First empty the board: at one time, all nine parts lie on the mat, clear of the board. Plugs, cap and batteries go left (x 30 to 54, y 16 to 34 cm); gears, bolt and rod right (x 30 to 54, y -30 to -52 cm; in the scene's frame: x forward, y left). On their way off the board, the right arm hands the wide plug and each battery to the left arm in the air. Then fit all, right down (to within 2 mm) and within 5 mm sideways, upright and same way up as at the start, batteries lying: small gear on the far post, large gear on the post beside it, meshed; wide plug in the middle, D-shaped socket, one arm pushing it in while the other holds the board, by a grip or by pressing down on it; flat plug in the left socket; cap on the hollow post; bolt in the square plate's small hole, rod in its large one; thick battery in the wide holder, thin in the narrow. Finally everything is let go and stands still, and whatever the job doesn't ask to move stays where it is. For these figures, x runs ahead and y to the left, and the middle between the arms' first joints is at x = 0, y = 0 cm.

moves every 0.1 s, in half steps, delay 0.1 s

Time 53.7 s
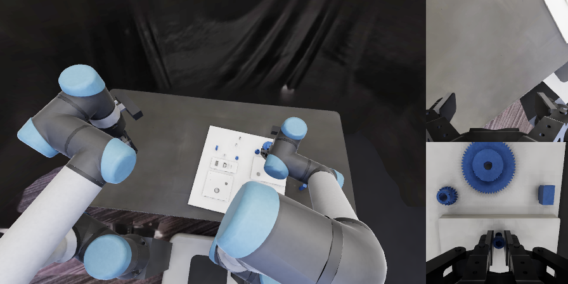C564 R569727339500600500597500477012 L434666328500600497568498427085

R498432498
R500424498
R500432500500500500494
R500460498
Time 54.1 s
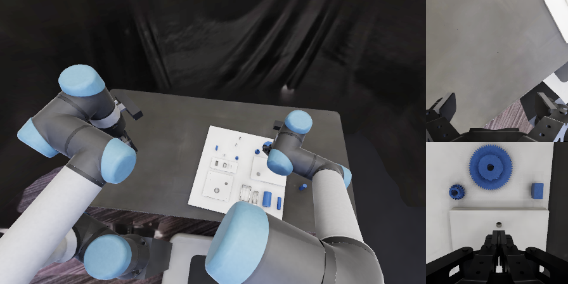C564 R568717338500600500597500477001 L434666328500600497568498427085

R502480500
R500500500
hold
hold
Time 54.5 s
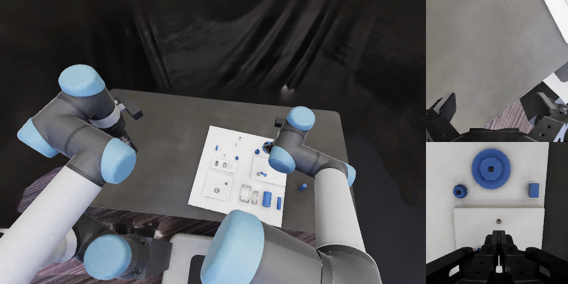C564 R568713339500600500597500477001 L434666328500600497568498427085

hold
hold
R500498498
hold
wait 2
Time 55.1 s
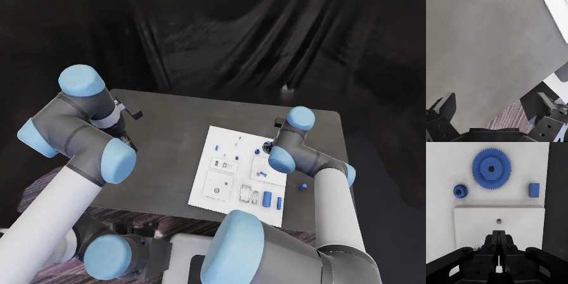C564 R568713339500600500597500477001 L434666328500600497568498427085

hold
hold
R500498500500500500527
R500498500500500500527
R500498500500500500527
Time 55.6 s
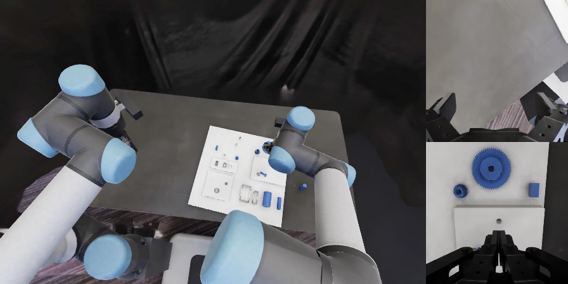C564 R568713338500600500597500477008 L434666328500600497568498427085

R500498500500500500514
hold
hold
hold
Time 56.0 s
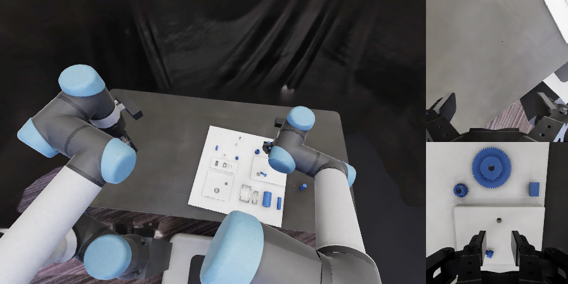C564 R568713338500600500597500477028 L434666328500600497568498427085

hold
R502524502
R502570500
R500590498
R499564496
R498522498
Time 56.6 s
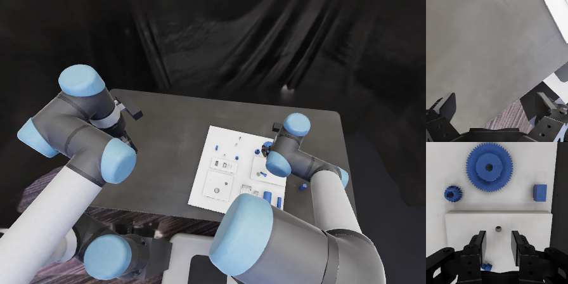C564 R569723339500600500597500477028 L434666328500600497568498427085

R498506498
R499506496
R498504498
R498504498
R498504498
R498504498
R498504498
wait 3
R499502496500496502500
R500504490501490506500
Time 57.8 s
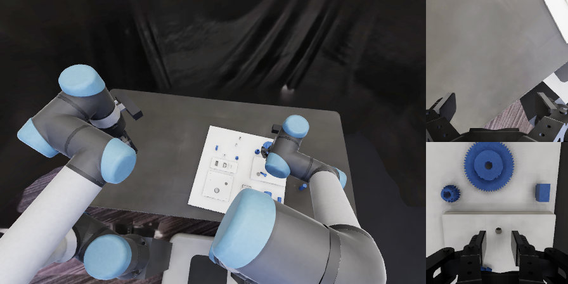C564 R569725338500600500597500477028 L434666328500600497568498427085

R501504484500484508500
R502504480502480513500
R500502478502478513500
R499504475505474515500
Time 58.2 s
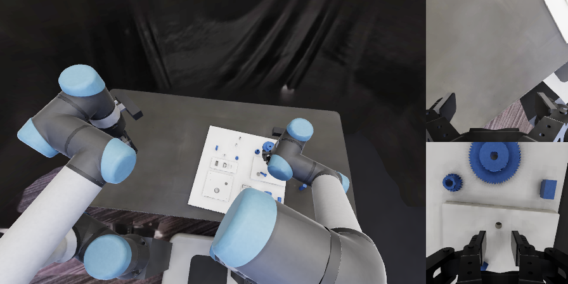C564 R569726336494600500599506487028 L434666328500600497568498427085

R497502473507472518500
R496502471508468520500
R496500471510466520500
R493500472515464519500
